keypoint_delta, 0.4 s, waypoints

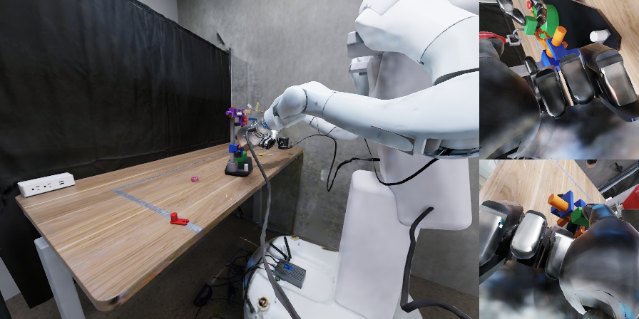R 48 126 853, -73 -7 -68, 16 -99 -6, 14, tips -19 -149 241, -20 -174 242, -5 -143 145, 21 -137 143, 37 -147 131. L 36 80 775, 18 7 98, -62 78 6, 31, tips -44 146 231, -43 187 229, -20 155 132, 0 156 130, 15 166 116. Camera 294, 0 26 97, 100 0 0

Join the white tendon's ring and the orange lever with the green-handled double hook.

R500499498502489499496516501i500500500m500500500r500500500l500500500 L500500500497504500503497500t500500500r500500500
